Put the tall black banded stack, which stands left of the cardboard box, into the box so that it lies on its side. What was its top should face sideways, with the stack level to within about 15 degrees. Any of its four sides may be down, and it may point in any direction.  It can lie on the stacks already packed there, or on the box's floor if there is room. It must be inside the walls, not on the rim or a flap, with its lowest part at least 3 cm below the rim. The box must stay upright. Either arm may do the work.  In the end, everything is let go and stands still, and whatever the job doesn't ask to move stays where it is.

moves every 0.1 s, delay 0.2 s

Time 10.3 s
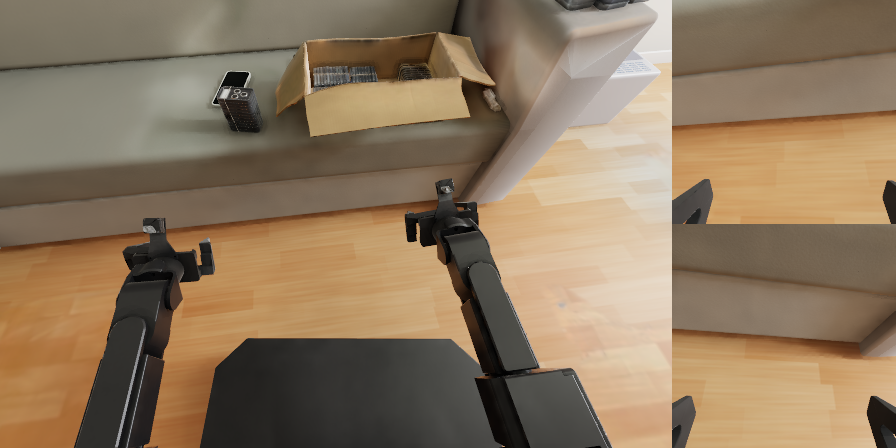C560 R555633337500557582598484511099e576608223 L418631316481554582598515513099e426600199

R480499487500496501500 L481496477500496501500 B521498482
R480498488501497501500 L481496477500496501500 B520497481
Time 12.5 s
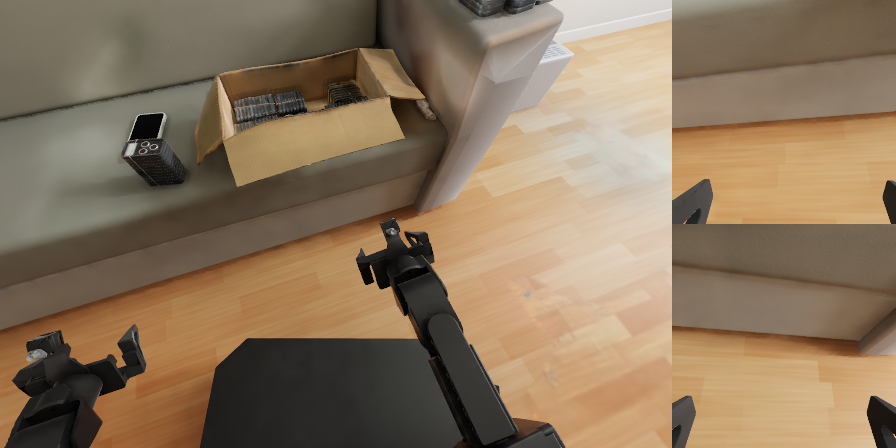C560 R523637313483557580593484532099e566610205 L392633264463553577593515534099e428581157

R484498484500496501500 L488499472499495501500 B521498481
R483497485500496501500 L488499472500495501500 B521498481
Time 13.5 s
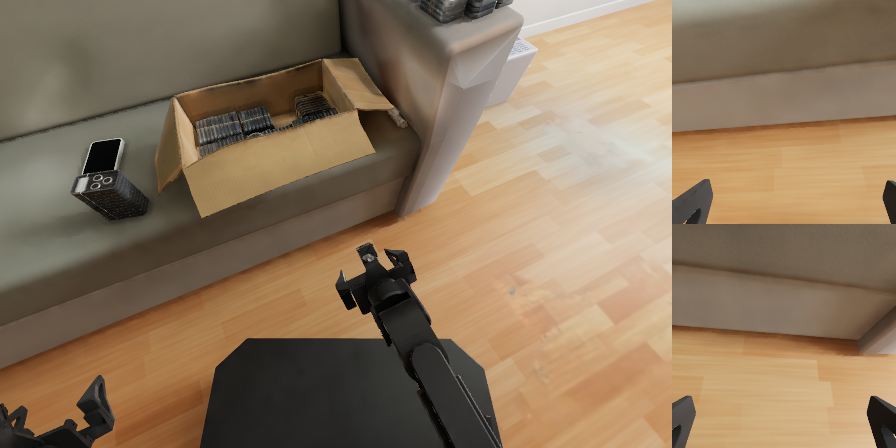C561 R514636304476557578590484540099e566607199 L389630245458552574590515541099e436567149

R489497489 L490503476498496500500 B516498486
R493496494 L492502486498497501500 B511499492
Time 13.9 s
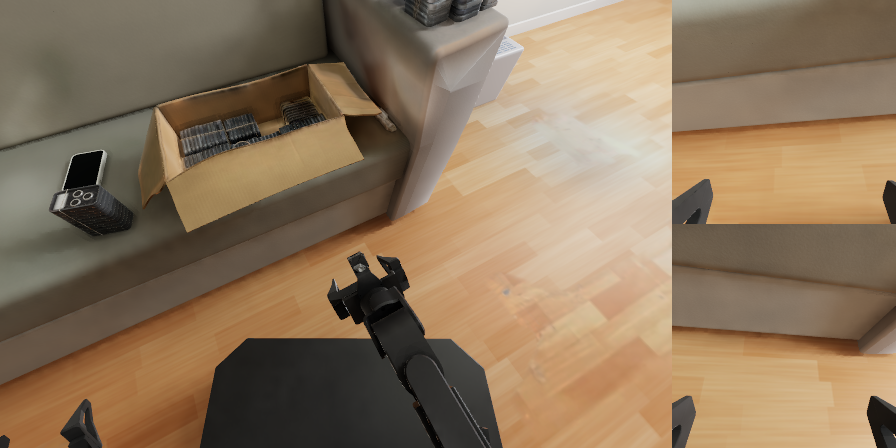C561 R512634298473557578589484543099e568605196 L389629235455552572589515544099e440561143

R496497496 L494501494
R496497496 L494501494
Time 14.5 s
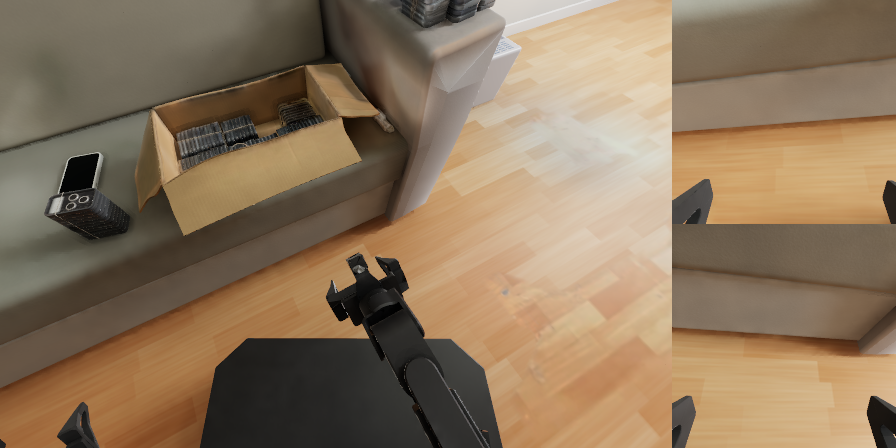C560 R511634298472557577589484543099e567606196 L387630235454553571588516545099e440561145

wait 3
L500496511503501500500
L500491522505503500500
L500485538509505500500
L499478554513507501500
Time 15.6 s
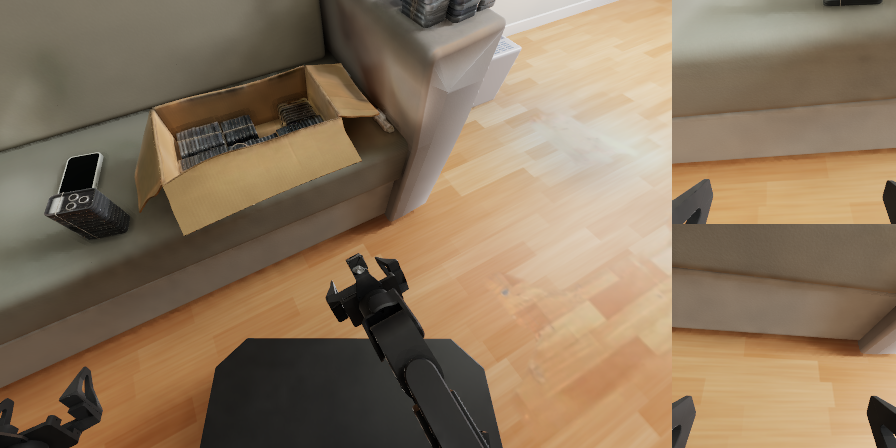C560 R511634298472557577589485543099e567606196 L386625251459542581591509542099e435568150

L505475563515509501500
L505479561514509501500
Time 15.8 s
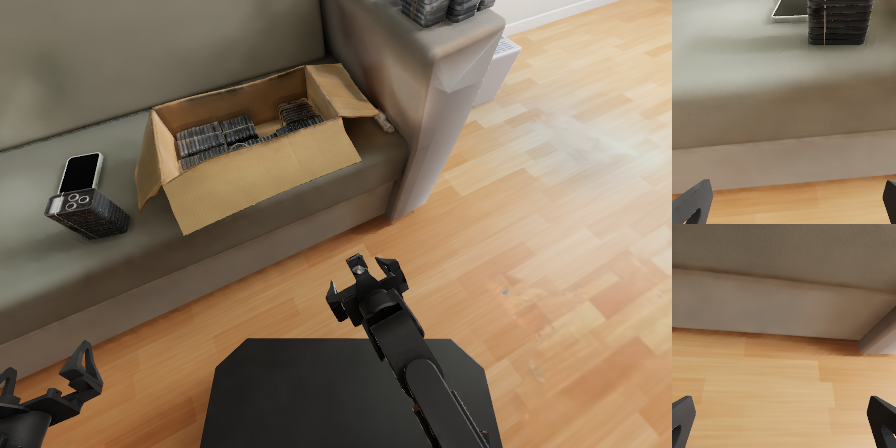C560 R511634298472557577589485543099e567606196 L386620261462534586592507538099e431572155

L504489559511508500500
L504497558509508498500
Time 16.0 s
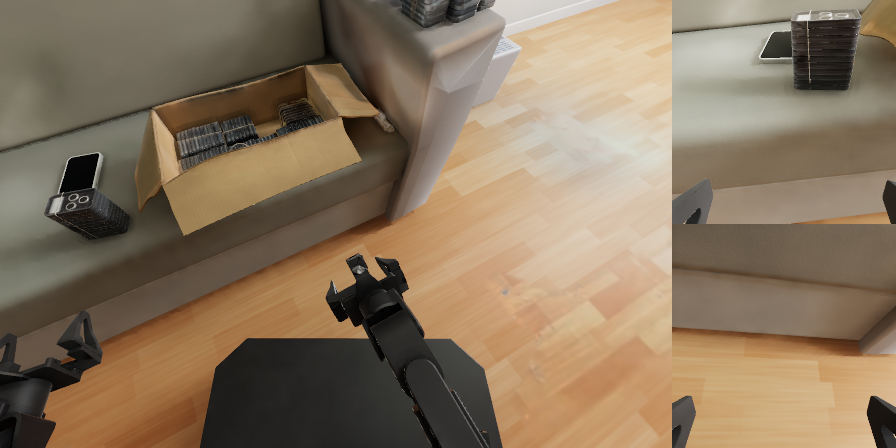C560 R511634298472557577589485543099e567606196 L385614272465524591594505535099e428577160

L503502553507507498500
L502505548505506499500
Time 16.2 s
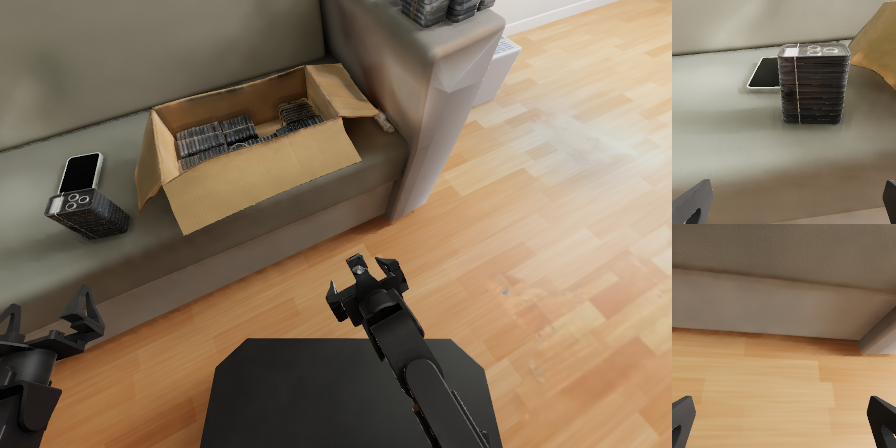C560 R511634298472557577589485543099e567606196 L384611282469517593595503531099e424582167

L504507536502504499500
L505506528501504499500
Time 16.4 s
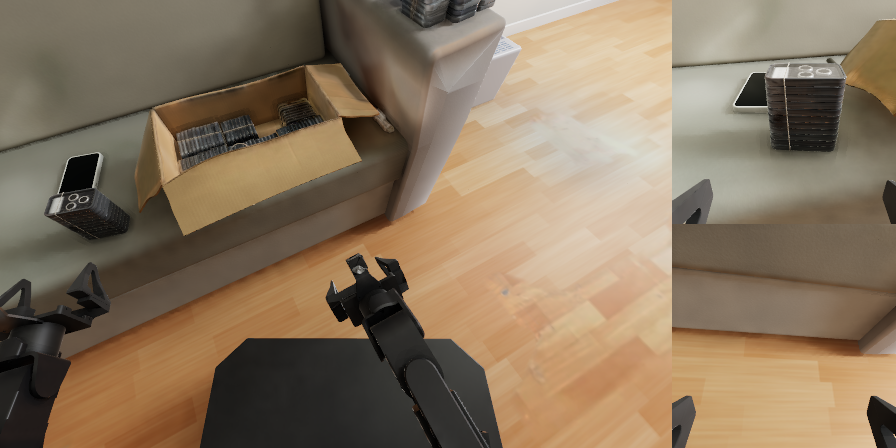C560 R511634298472557577589485543099e567606196 L383610291472512595596500529099e420586174

L508505517500504500500
L508504510500503500500
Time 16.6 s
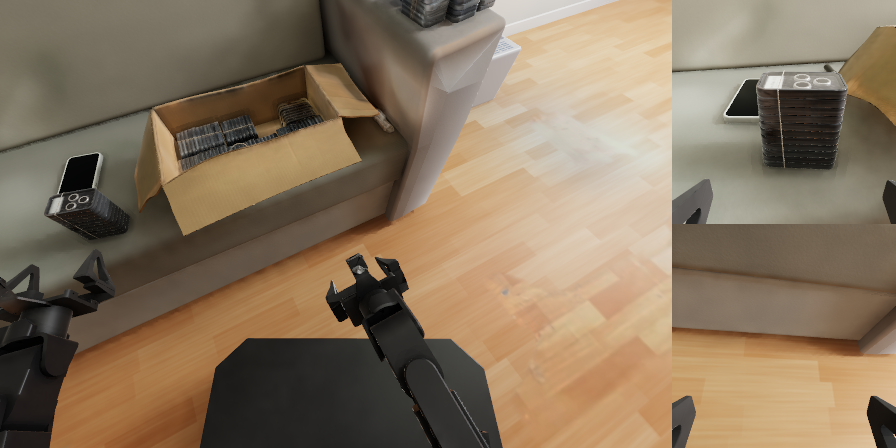C560 R511634298472557577589485543099e567606196 L382611297472510596596499528099e419588179

L509503507
L510503507499503500500
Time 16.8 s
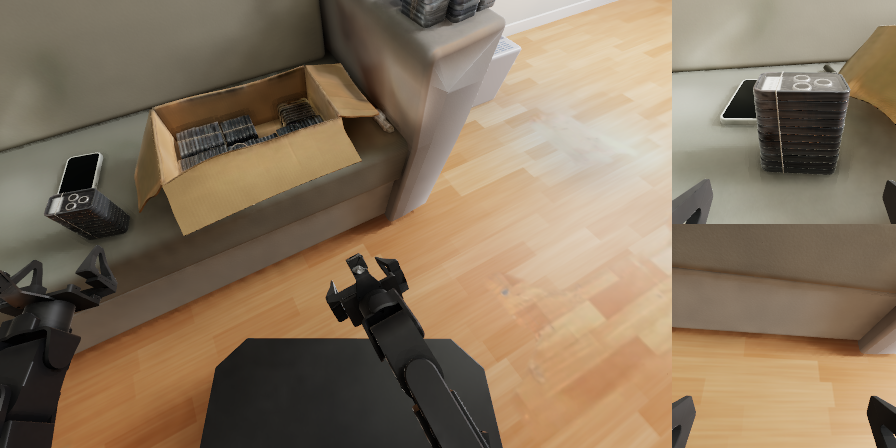C560 R511634298472557577589485543099e567606196 L382612299473510596596499527099e418589181

L510502507499503500500
L510502507500503500500
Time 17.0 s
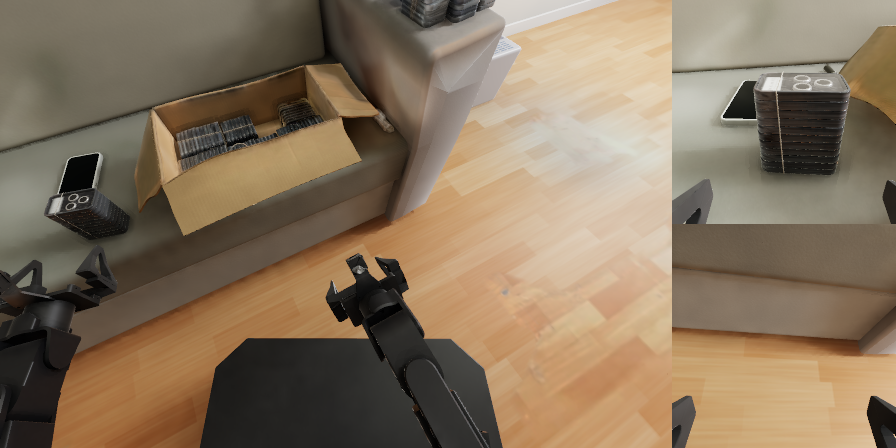C560 R511634298472557577589485543099e567606196 L382612299473510596596499527099e418589181

L506499506
L503499504
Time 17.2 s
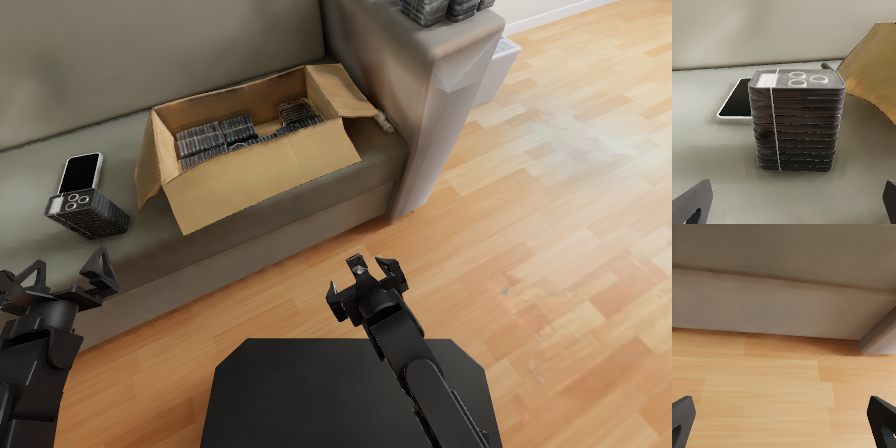C560 R511634298472557577589485543099e567606196 L383612299474511596596499526099e418589181

L502500502
hold
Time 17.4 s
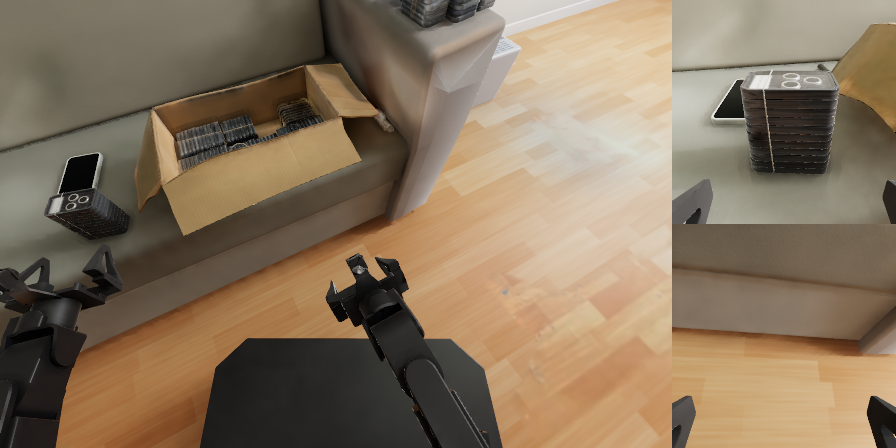C560 R511634298472557577589485543099e567606196 L384612300475510596597499526099e417589182

hold
hold
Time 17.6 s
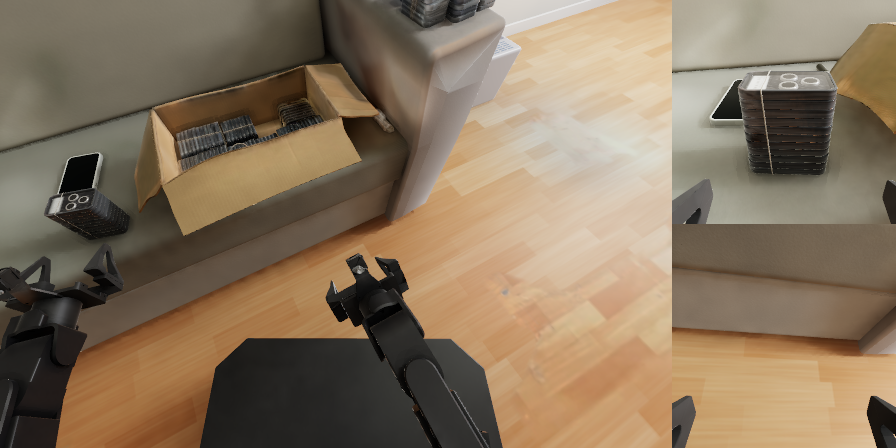C560 R511634298472557577589485543099e567606196 L384612300475510596597500525099e417589182

hold
L495503512500502500500
L490506524
L485508533500502500500
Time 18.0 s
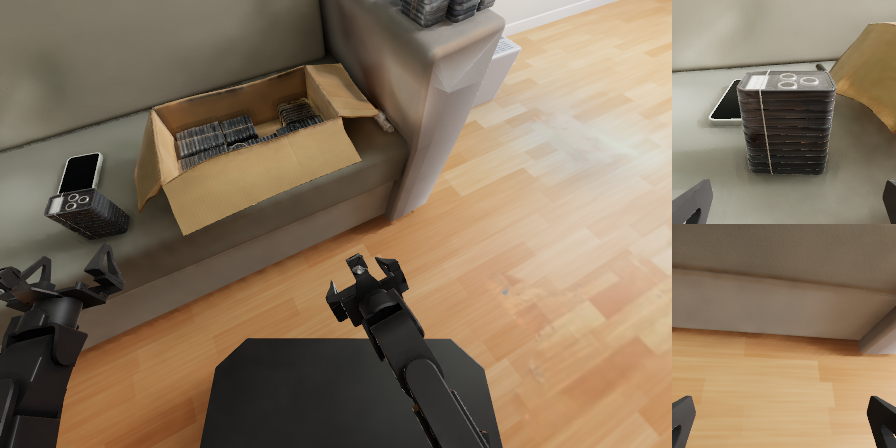C560 R511634298472557577589485543099e567606196 L384613301476511596597500524099e417589183

L487509531500502500500
L490511518
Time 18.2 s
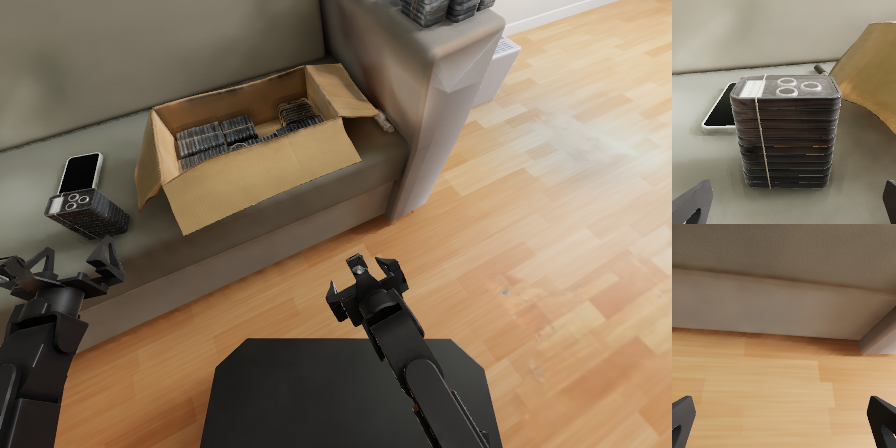C560 R511634298472557577589485543099e567606196 L382613307478510597597500523099e414590188

L492508515
L495507514
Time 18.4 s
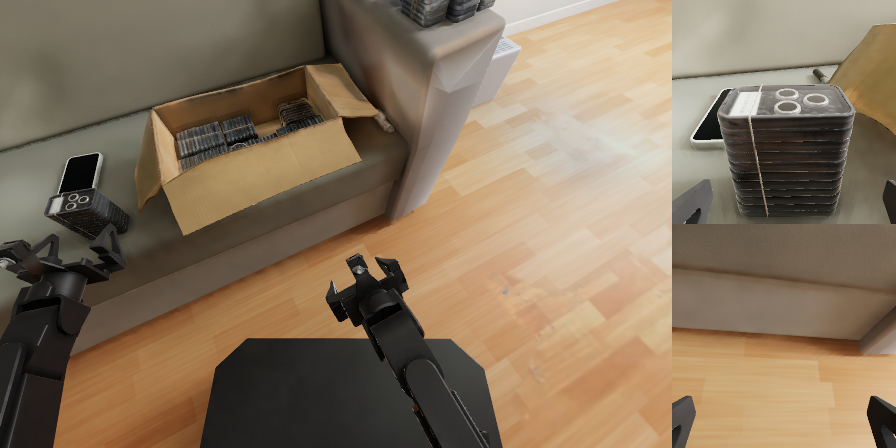C560 R511634298472557577589485543099e567606196 L380614313479509597598500521099e411591193

L495504517
L495503514
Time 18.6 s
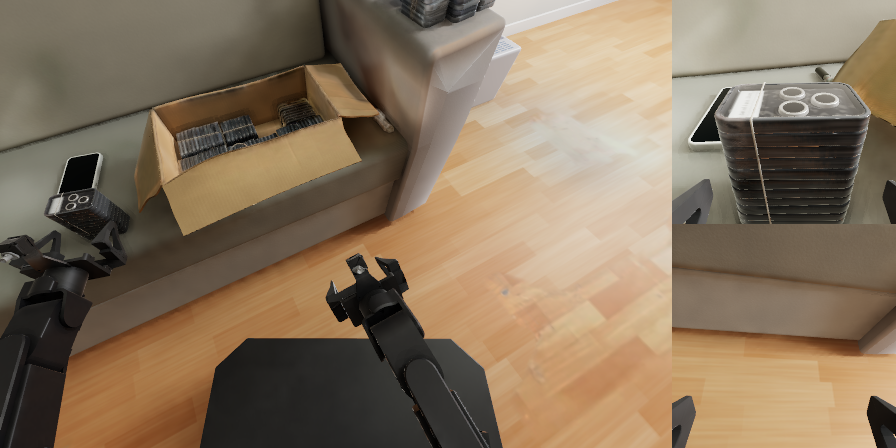C560 R511634298472557577589485543099e567606196 L379615315479510597598500521099e410591197

L497504507
L498504505
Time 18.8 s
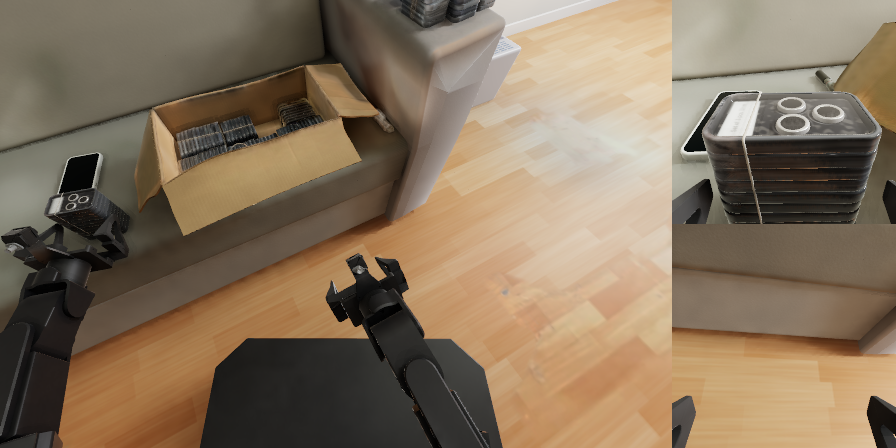C560 R511634298472557577589485543099e567606196 L378615319479509597598500521099e409592200

L498504505
L497503507
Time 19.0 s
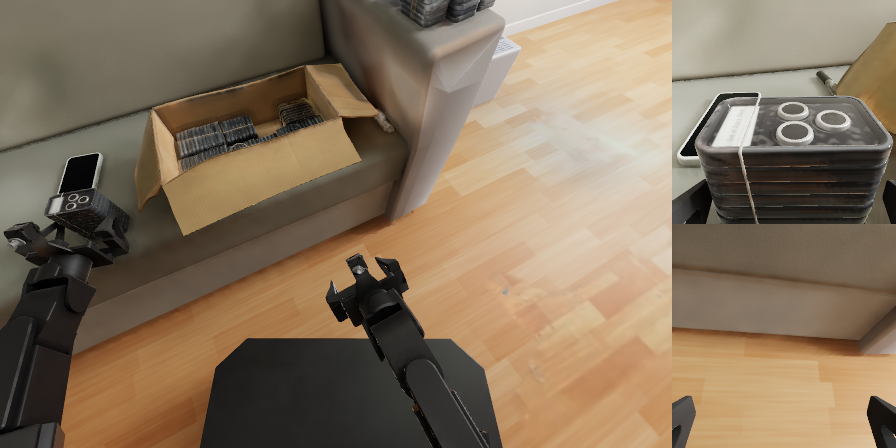C560 R511634298472557577589485543099e567606196 L378615320479509597598500521099e409592202

L498502507
L498503507
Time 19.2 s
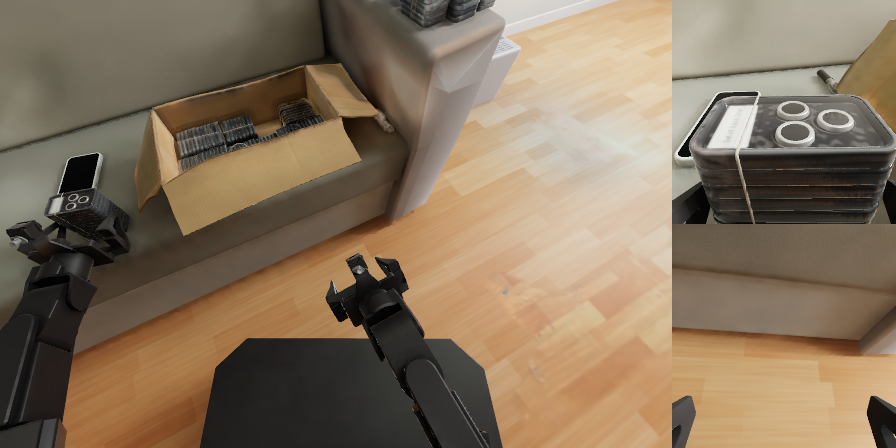C560 R511634298472557577589485543099e567606196 L378616322479510597598500521099e409593203

L498503506
L498503503
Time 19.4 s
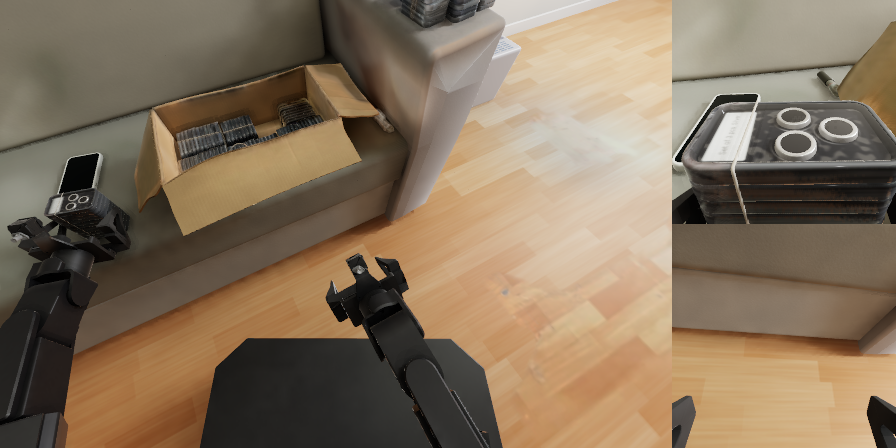C560 R511634298472557577589485543099e567606196 L377616323479509597598500521099e409593204

L499503500
L499503499
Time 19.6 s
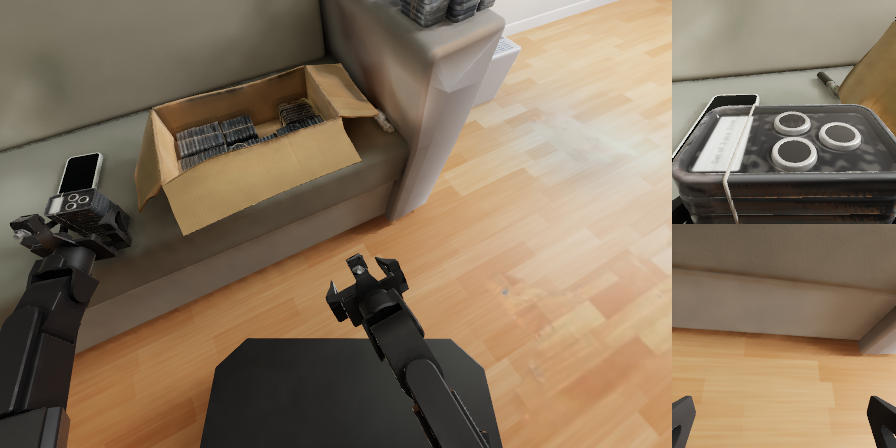C560 R511634298472557577589485543099e567606196 L377616324479509597598500521099e408593205

L499502499
hold
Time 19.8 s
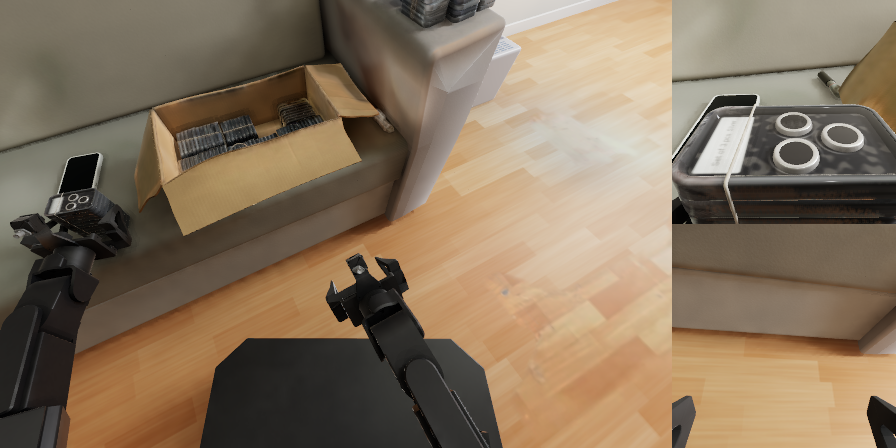C560 R511634298472557577589485543099e567606196 L377616324479510597598500521099e408593206

hold
hold
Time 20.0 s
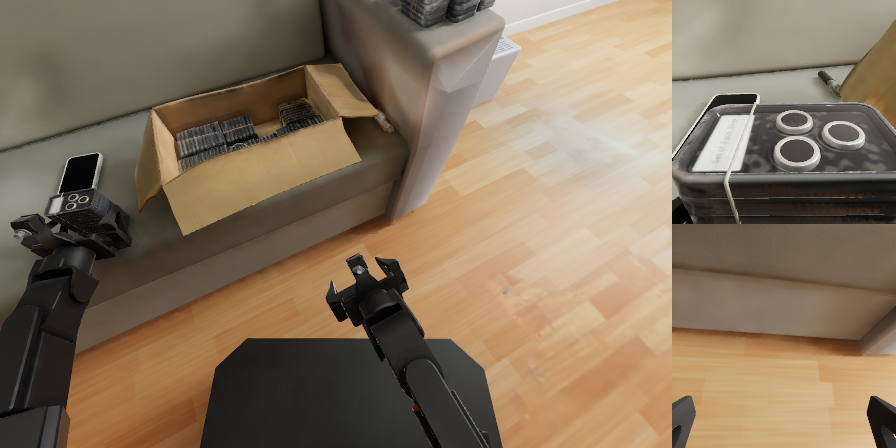C560 R511634298472557577589485543099e567606196 L377616324479510597598500521099e408593206

L500501499500501499460
L500500499500501499460
L499500499500500500460
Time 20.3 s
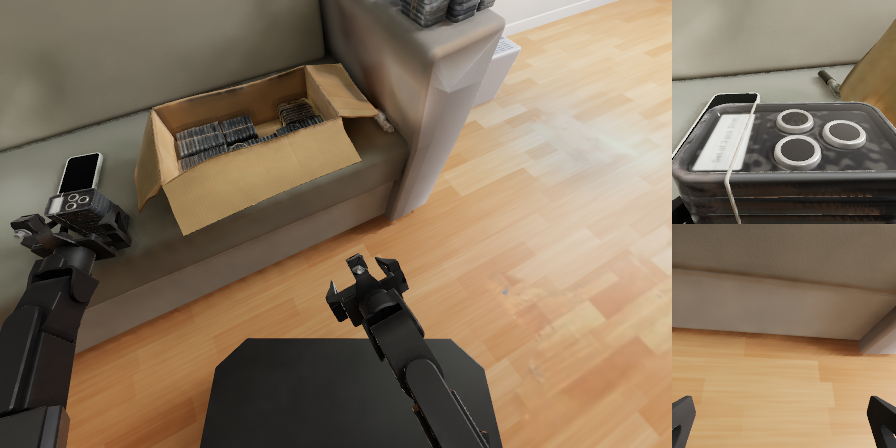C560 R511634298472557577589485543099e567606196 L377616324479510597598500521092e408593206

L499500499500499500460
L500500499500500500460
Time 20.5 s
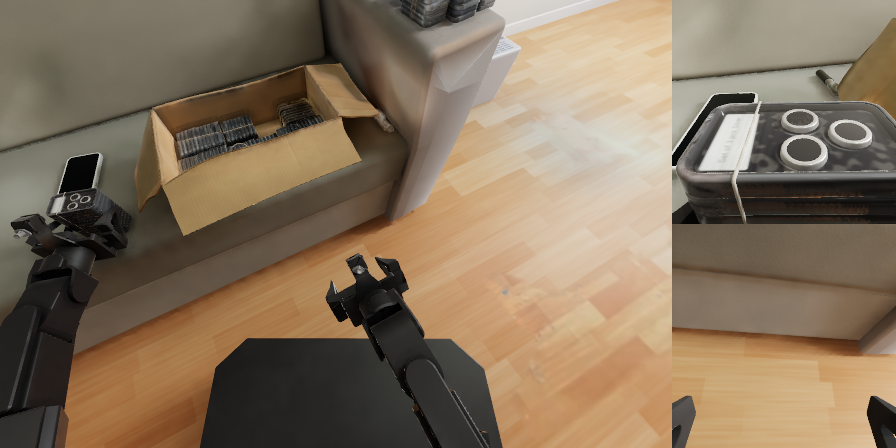C560 R511634298472557577589485543099e567606196 L377616324480510597598500520084e408593206

L501500500500500500460
L501486499498500499490
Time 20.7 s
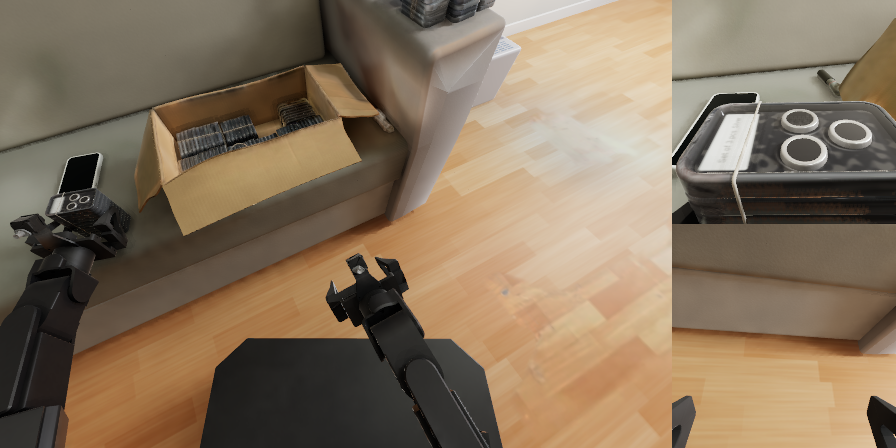C560 R511634298472557577589485543099e567606196 L377616324479510597598500521084e408593206

L501472499496500499490
L502452501492501499490
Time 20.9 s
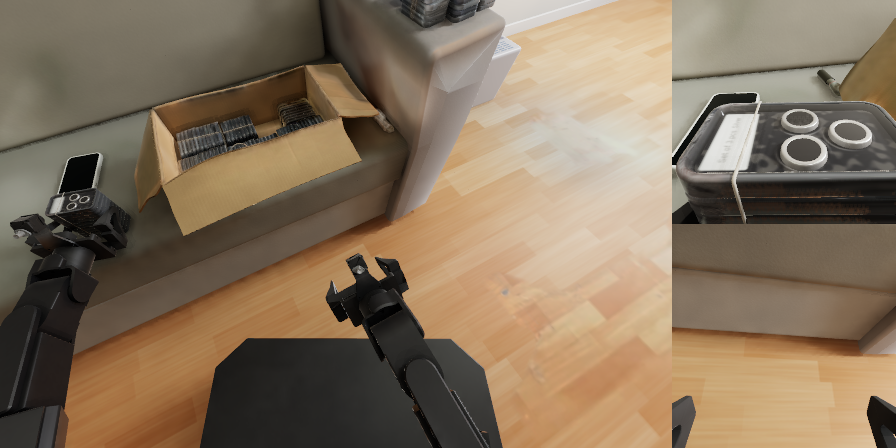C560 R511634298472557577589485543099e567606196 L377616324479512597598500521084e408593206

L500436502489501499490
L500426509490502501490
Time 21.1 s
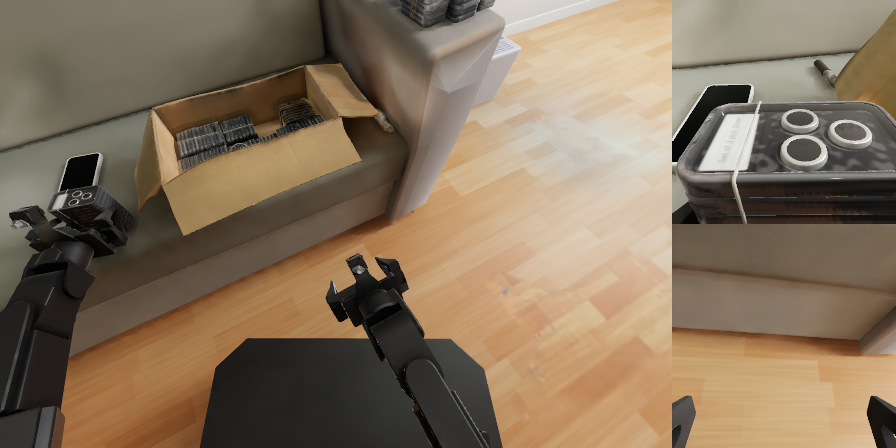C560 R511634298472557577589485543099e567606196 L379615325481522596598498520084e407592205

L506432514490503501490
L513443519489504500490
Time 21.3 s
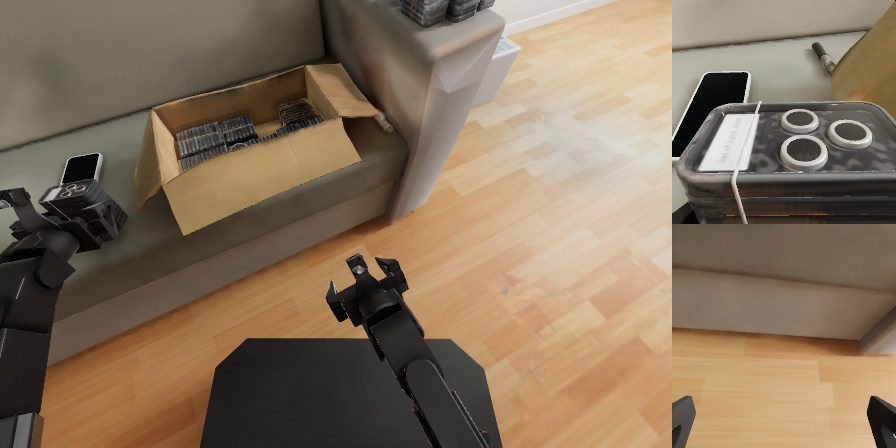C560 R511634298472557577589485543099e567606196 L379608324482536592598498520084e404589205

L517446524490505500490
L521451526489506500490
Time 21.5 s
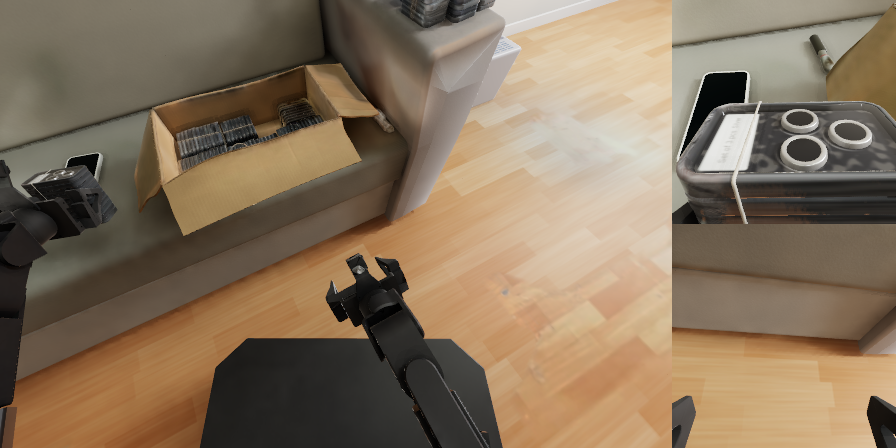C560 R511634298472557577589485543099e567606196 L380600325484548586598499519084e399586208

L525458526487507499490
L524460526487507499490
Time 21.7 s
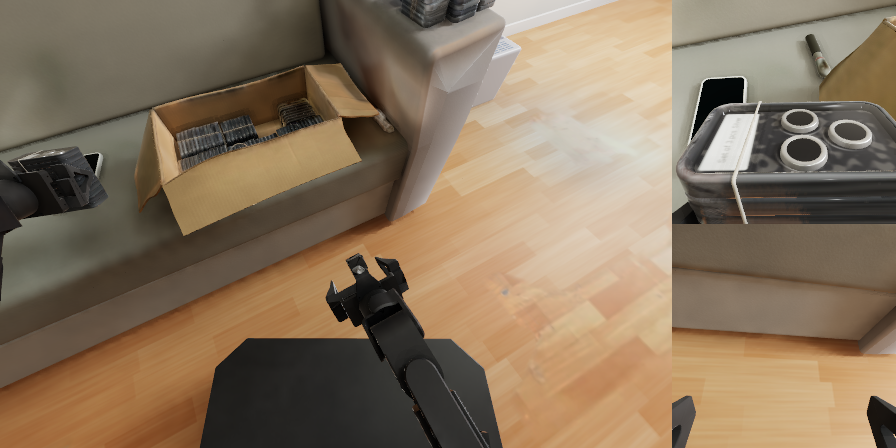C560 R511634298472557577589485543099e567606196 L382593329486557581598499517084e395583214

L523461526487506499490
L529470529486506500490
